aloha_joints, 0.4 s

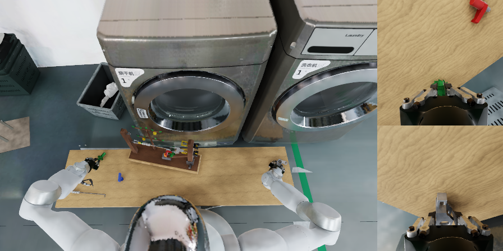R joints -30 29 -46 71 -71 -16 -36, 479 -595 124, 53 -47 -71, 66 75 0, 32. L joints -10 -33 106 -56 100 8 -6, 535 553 136, 56 -2 -83, 48 82 30, 12. Camera 41 -41 1491, 47 1 -88, -3 -100 -2
[-0.172, -0.567, 1.851, -0.970, 1.748, 0.132, -0.107, 0.12, -0.523, 0.505, -0.796, 1.237, -1.246, -0.273, -0.627, 0.33]

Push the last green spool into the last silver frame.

[-0.172, -0.567, 1.851, -0.973, 1.748, 0.133, -0.105, 0.00, -0.511, 0.461, -0.782, 1.298, -1.211, -0.253, -0.648, 0.00]
